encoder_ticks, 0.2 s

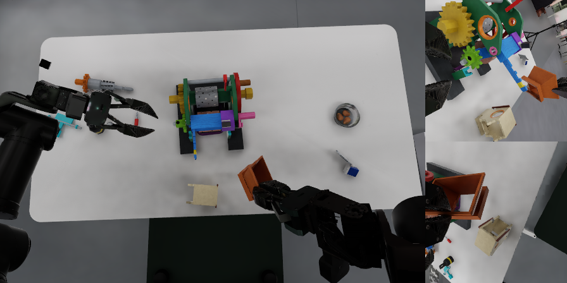R joints -62 -81 72 -147 53 -34 42, 285 -106 206, 30 47 -83, -44 84 32, 5. L joints -52 40 -59 -50 31 -38 -84, 461 154 137, -19 -85 -50, -90 35 -25, 32. Camera 284 -8 867, 17 1 -99, -3 -100 -1
1346,1121,2866,370,2648,1664,2523,5,1460,2505,1375,1484,2398,1616,1087,32

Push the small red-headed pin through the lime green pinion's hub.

1314,1163,2856,379,2663,1589,2583,0,1431,2533,1361,1434,2326,1589,1101,32
